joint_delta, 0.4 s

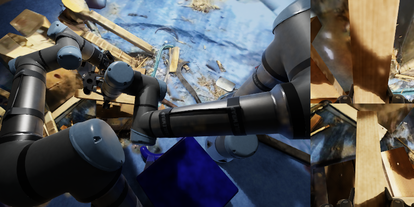R joints -41 -95 -119 -29 81 1, 506 11 170, 40 23 -88, 68 -72 12, 43. L joints -103 -133 -62 -86 63 -52, 646 -103 119, -26 -40 -88, 68 -72 12, 43. Camera 144 -11 783, 30 -21 -93, -60 -80 -2

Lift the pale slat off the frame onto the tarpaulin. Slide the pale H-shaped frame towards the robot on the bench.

R481573432521532485460 L500500500500500500460
